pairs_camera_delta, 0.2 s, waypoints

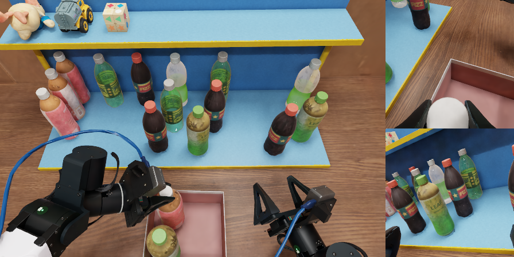R 178 123 561, -33 -78 54, 90 -8 43, 93. L -56 140 562, 83 5 56, 32 78 -54, 29. Camera 741, -1 -56 -83

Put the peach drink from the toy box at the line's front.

R: position x=+0 y=+0 z=+0 | L: position x=+0 y=-1 z=-2 rotation rx=-0.3 ry=+0.6 rz=+0.0 grip=-29
